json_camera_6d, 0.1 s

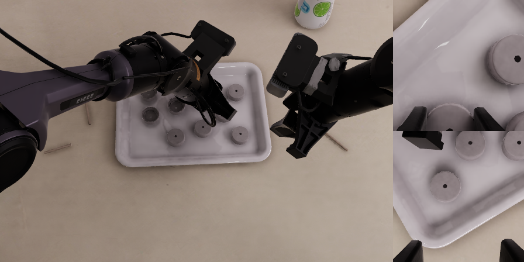R 134 -22 665, -43 20 88, 46 -79 40, 43. L 14 -68 778, 28 9 96, 74 61 -27, 29. Camera 696, 3 -42 -91
{"right": {"position": [0.134, -0.022, 0.665], "rotation": [-0.778, -0.579, -0.246, 0.460, -0.790, 0.405], "gripper": 0.043}, "left": {"position": [0.014, -0.068, 0.778], "rotation": [0.610, -0.786, -0.102, 0.743, 0.612, -0.271], "gripper": 0.029}}

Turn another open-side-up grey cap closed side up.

{"right": {"position": [0.134, -0.022, 0.665], "rotation": [-0.778, -0.578, -0.246, 0.460, -0.790, 0.405], "gripper": 0.044}, "left": {"position": [0.014, -0.068, 0.781], "rotation": [0.609, -0.786, -0.104, 0.745, 0.612, -0.268], "gripper": 0.018}}
